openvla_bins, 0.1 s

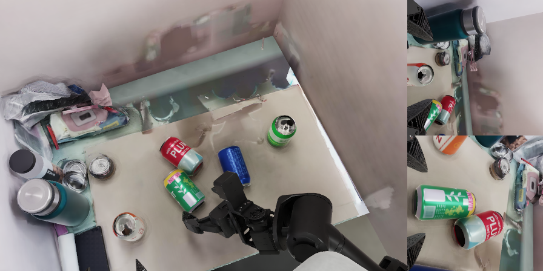R -17 167 957, -56 -12 82, 73 -54 42, 92. L -187 258 764, -17 -79 59, 98 -16 8, 92. Camera 1023, 0 -31 -95

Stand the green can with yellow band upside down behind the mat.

126 127 132 128 128 128 255 128 128 128 128 128 128 255
